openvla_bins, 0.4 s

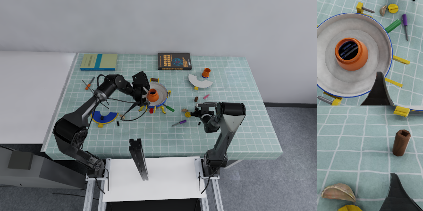R 261 14 1091, -8 -46 89, 100 -5 6, 35. L -66 -39 876, 52 29 81, 28 83 -48, 58. Camera 968, 2 -52 -85

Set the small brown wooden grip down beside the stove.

128 126 129 127 130 130 93 128 128 128 128 128 128 148
